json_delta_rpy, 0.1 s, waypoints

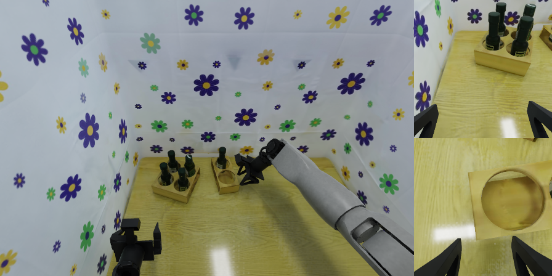R 693 -92 83, -3 57 -82, 100 5 0, 50. L 441 259 172, 92 4 -40, 3 -100 -2, 89. Base. Camera 156 62 808, 74 -1 -67, -1 -100 0

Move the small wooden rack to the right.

{"right": {"position": {"x": -8.9, "y": 39.1, "z": -8.2}, "rotation": {"roll": 0.5, "pitch": 0.2, "yaw": 7.5}, "grip": 0.62}, "left": {"position": {"x": -0.4, "y": 0.0, "z": -0.4}, "rotation": {"roll": 0.0, "pitch": 0.1, "yaw": 0.0}}}
